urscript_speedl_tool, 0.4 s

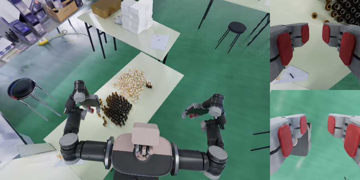R 459 1126 413, -9 99 8, 99 9 -4, 50. L -324 1126 452, 1 100 -3, 100 -1 -10, 33. Camera 1300, 1 86 51, 100 -1 0

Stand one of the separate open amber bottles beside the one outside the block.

speedl(in_tool([0.109, -0.228, 0.092, 0.51, 0.31, -0.28]), a=5) # right
rq_move(143) # right
speedl(in_tool([-0.066, 0.133, 0.136, 0.04, -0.30, 0.11]), a=5) # left
rq_move(134) # left
